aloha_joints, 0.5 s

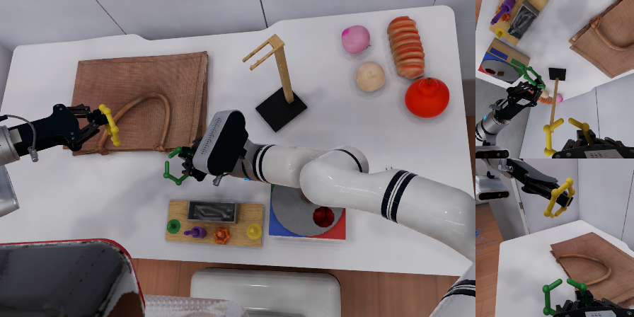R joints 37 84 -147 -95 -78 -14 135, 315 49 188, 22 84 -50, 94 -32 -11, 7. L joints -7 -47 119 110 -145 -26 -109, 350 164 304, 47 -72 -51, 77 61 -16, 7. Camera 134 -204 831, 25 23 -94, 5 -97 -22
[-0.124, -0.818, 2.081, 1.922, -2.532, -0.453, -1.909, 0.13, 0.650, 1.461, -2.571, -1.655, -1.362, -0.239, 2.363, 0.13]

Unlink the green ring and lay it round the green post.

[-0.565, -0.610, 2.391, 1.782, -2.349, -0.628, -2.207, 0.00, 1.105, 1.588, -2.694, -1.632, -2.019, -0.538, 3.270, 0.00]
